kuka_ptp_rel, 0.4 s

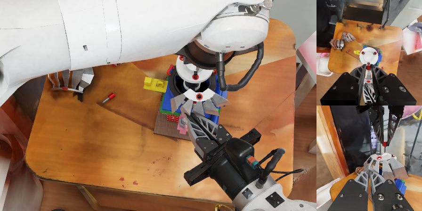R joints -66 -34 4 -112 41 -26 -33, 368 -44 203, 82 55 -15, 54 -83 -10, 1. L joints -1 -83 10 -80 -165 15 79, 446 -58 273, 23 3 -97, 0 -100 -3, 11. Camera 95 19 924, 39 -1 -92, -2 -100 0

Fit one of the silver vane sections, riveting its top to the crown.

R: PTP_REL {A1 0.85, A2 -0.88, A3 0.53, A4 1.49, A5 1.39, A6 0.20, A7 1.31}
R: GRIP(0.0)
L: GRIP(0.0)
